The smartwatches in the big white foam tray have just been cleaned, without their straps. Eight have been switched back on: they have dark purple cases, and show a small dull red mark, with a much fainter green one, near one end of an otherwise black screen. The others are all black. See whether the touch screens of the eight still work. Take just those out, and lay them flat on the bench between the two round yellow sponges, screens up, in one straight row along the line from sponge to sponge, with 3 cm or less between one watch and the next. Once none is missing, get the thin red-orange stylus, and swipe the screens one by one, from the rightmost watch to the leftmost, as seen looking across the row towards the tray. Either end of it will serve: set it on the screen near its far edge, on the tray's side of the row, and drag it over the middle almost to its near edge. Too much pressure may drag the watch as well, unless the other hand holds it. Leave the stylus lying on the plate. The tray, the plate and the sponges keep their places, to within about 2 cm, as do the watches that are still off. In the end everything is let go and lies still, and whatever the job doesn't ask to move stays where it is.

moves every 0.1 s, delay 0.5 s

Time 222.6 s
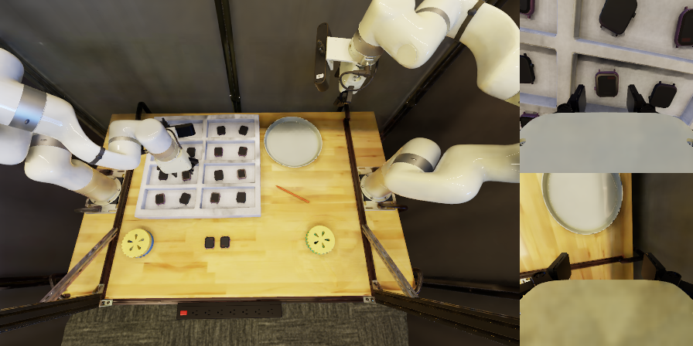C568 R563643377498598517489517402089 L428708333501600499402501482054

L499509500
L499508500
L499505500500500501473
L499502499500500501473
L500500500500500500481
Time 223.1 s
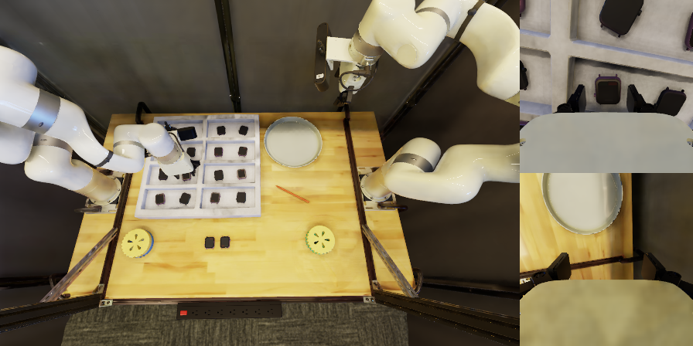C568 R563643377498598517489517402089 L427714333501600499402501482054

L500500500500500500490
L500500500500500500490
L500500500500500500490
L500486500
L500471500
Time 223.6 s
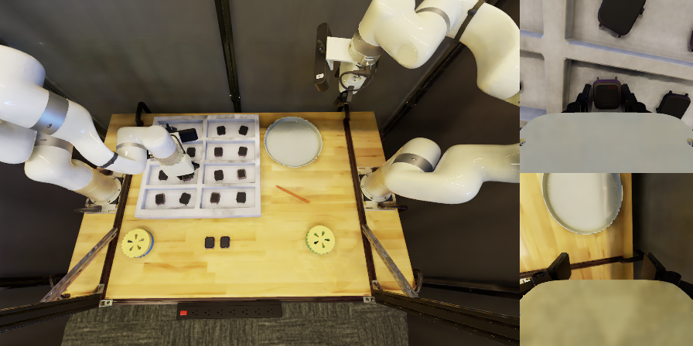C568 R563643377498598517489517402089 L427716333500600499402500482038

L507459490
L508456479
L510455470
L512455464
L509472478
L505490494
hold
